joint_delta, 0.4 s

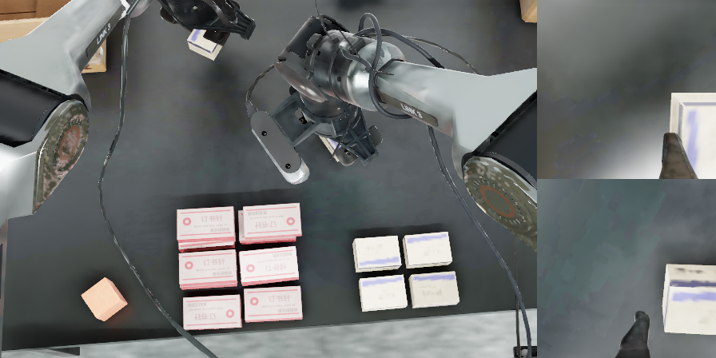R joints 41 124 -81 -12 54 -73, 316 -67 52, 7 -16 -99, 86 51 -2, 69. L joints -22 134 -106 -1 57 6, 453 91 73, 12 -6 -99, -50 -87 -1, 36. Camera -3 -1 853, 31 3 -95, -3 -100 -4

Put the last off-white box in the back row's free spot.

R491528518493445509501 L500500500500500500493
